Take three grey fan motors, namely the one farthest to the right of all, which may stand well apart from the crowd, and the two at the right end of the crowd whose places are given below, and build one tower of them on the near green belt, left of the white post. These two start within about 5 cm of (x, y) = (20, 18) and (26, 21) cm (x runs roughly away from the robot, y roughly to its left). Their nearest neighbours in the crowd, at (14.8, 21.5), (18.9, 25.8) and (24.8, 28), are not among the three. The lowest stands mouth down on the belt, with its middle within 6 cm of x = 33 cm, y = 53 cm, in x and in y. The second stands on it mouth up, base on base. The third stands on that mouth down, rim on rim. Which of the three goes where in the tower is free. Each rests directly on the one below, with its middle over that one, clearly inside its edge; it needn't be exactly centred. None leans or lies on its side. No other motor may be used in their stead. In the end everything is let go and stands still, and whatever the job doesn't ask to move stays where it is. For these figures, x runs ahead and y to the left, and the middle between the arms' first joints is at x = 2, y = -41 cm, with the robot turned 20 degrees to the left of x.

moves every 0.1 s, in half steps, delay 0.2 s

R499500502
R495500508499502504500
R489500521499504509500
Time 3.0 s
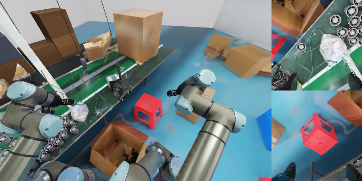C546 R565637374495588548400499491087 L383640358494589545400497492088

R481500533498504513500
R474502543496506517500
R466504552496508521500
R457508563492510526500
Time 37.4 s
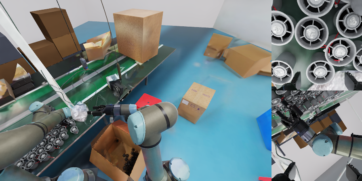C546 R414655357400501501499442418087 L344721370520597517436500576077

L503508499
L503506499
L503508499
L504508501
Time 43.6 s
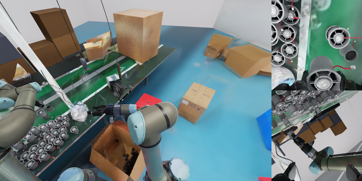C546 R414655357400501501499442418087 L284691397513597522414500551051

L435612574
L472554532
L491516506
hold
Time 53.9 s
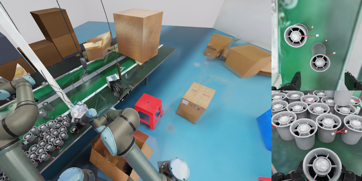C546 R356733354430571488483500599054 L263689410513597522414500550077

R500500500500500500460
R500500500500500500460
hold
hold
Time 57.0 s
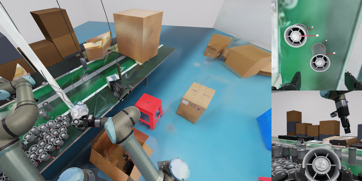C546 R369699357400500501501501600050 L263689410513597522414500550077

L584490474499488480500
L611488462499486476500
L632488452498482470500
L651488441497480465500
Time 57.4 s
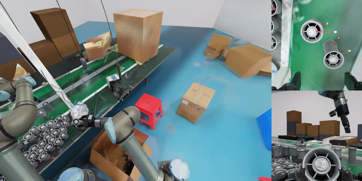C546 R369699357400500501501501600050 L274688406520595522411508546077

L664488428494478462500
L673490417492476461500
L679494409490476460500
L676498402489476459500
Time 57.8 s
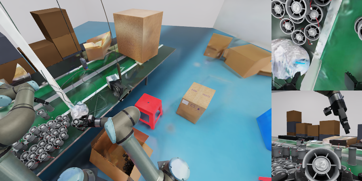C546 R369699357400500501501501600050 L302686395538589523410529533077

L671502399487476461500
L661506400485478464500
L646508404487480468500
L626510413488482471500
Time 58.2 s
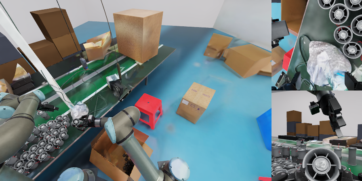C546 R369699357400500501501501600050 L334686376556579524417553516077

L605510427490484475500
L578508446491490480500
L548506467495494490500
L521502485
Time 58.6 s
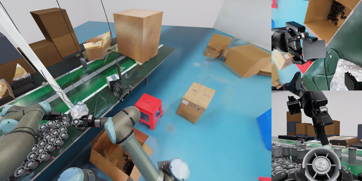C546 R369699357400500501501501600050 L356688361567570525427568503077

L504502498
L499500502
hold
hold
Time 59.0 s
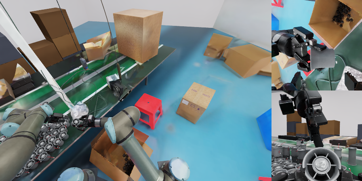C546 R369699357400500501501501600050 L361688358568568526429571500077

R500500500546500499490
R500500500591500500490
R500498500623500499490
R500496500621500500490
R502498501623500499490
R503498499623500499490
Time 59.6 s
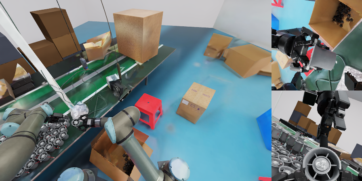C546 R369700357400500501501448586050 L360688358568568526429571500077

R502500501621500498490
R500496500620500499490
R500496500621500500490
R500494500621500500490
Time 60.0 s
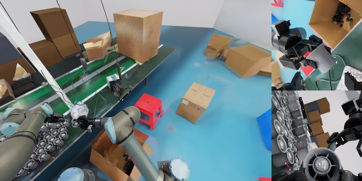C546 R369700357400500500500403524050 L360688358568568526429571500077

R500496500621500500490
R500498500621500500490
R500498500621500500490
R500500500623500499490
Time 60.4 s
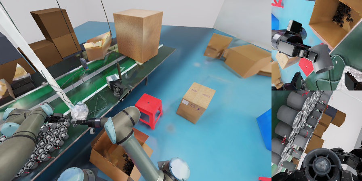C546 R369699357400500501500414449050 L360688358568568526429571500077

R500500500623502499490
R500500500623502499490
R484480499577500500490
R465464499532498499490
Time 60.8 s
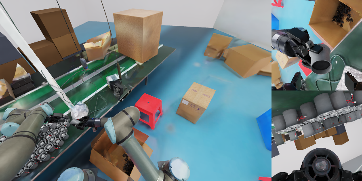C546 R369699357400500501499476403050 L360688358568568526429571500077

R458452499
R462456499
R469462499
R469462499
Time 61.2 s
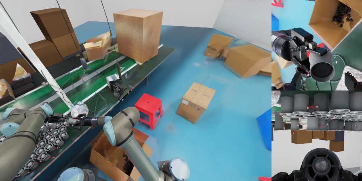C546 R363694357400500500500499400050 L360688358568568526429571500077

R481476500
R493486500
R500496500
R500496500
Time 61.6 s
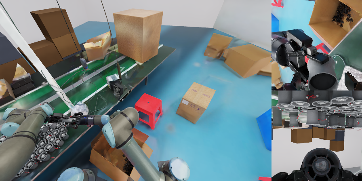C546 R359689357400500500500499400050 L360688358568568526429571500077

R500496500
R500496500
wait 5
L500500500500500500460
L500500500500500500460
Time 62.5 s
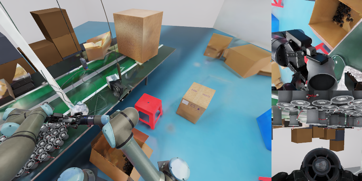C546 R359689357400500500500500400050 L360688358568568526429571500077

L500500500500500500460
L500500500500500500460
L500502500500500500460
L500502500500500500460
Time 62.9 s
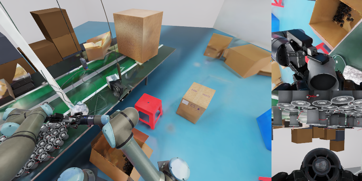C546 R359689357400500500500499400050 L361688358569568526429571500048

L500502500500500500460
hold
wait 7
R501498498502500501538
R501498498502500501538
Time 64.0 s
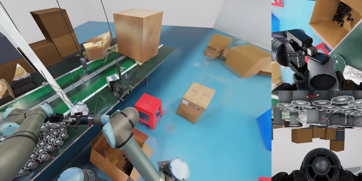C546 R359689357400500500500499400050 L361688358569568526429571500048

R501498498502500501538
R500502500498500499530
R523486501498500499517
R548470500
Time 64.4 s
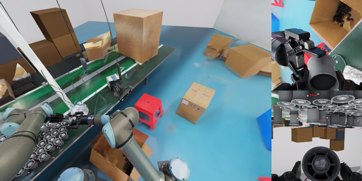C546 R359688357400500500500500400077 L361688358569568526429571500048

R581450500
R595442500
R604436501
R602436502
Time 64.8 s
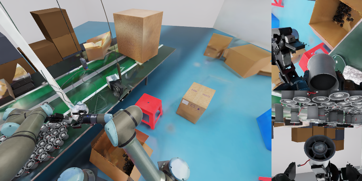C546 R368682357400500500500500400087 L361688358568568526429571500048

R585446501
R568458502
R535480501
R515492503
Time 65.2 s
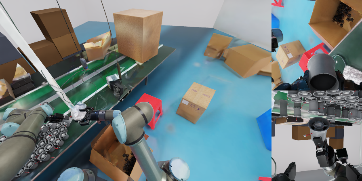C546 R385671357400500500500500400087 L361688358568568526429571500048

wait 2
L493500503501502503490
L475500520503504507490
L448498543506508513490
L420498565510512518490
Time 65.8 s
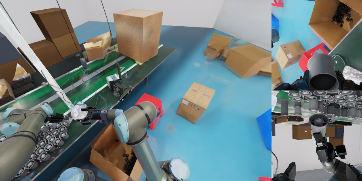C546 R389669357400500500500500400087 L360688358568569525429570501048

L394498581512516525490
L372504593514518530490
L356508604513520535490
L342514610514522538490
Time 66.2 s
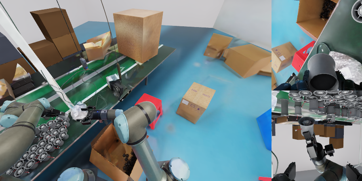C546 R389669357400500500500500400087 L345688370561575525421560511048

L333518613513524539490
L330524611513526539490
L330530604510526540490
L335532595508524539490
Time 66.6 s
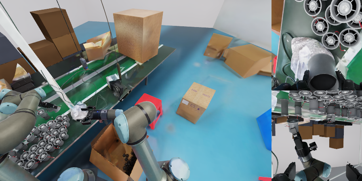C546 R389669357400500500500500400087 L316691390545586524412538527048

L345534583505522537490
L361532574505520532490
L380532560503518528490
L400528547504514524490
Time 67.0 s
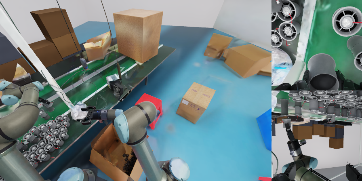C546 R389669357400500500500500400087 L286697408526594523411515542048

L426520533502510518490
L455512518502506511490
L480504509
L493500503
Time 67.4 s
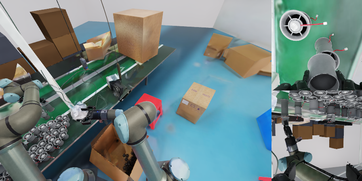C546 R389669357400500500500500400087 L269702416515596523413501550048

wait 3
L500502500
L500504500
L500504500
L500506500
L500506500
L500506500
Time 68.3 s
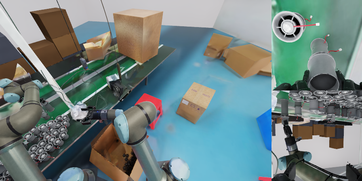C546 R389669357400500500500500400087 L267702417514596523414500551048

L500504500
L500506500
L501504498
L501506498
L500504500
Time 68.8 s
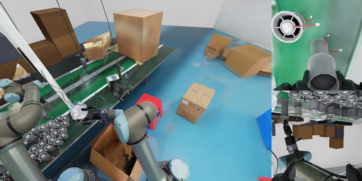C546 R389669357400500500500500400087 L267703417514596523414500551048

L499502502
hold
L500502500
L500504500
L500506500
L500504500
